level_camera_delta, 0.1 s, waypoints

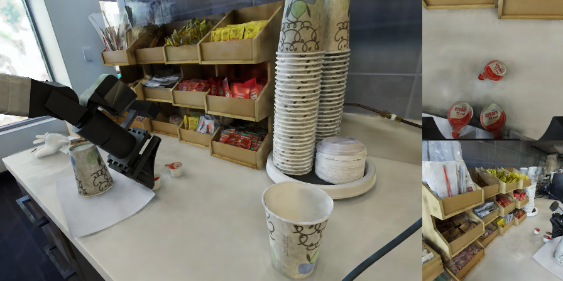R -185 288 468, 39 79 47, 77 0 -64, 46. Camera 320, -4 39 92, 100 10 0

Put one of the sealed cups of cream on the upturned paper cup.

R510504512505500496501
